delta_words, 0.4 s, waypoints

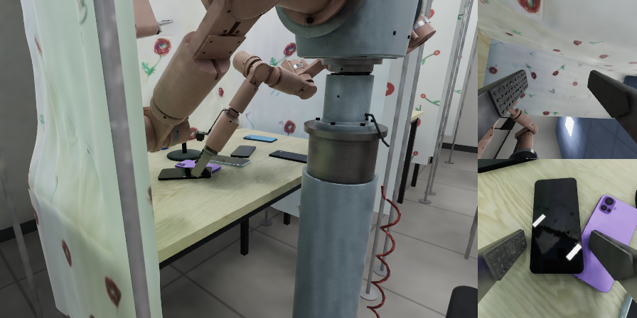R -121 285 822, -55 84 -1, -3 0 100, 82. L -219 -164 915, 33 -17 93, -30 -95 -6, 82. Camera 315, 0 30 95, 100 0 0

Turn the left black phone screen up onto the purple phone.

R right 19 up 100 away 24 tipleft 1 L right 2 down 3 away 1 tipnear 1
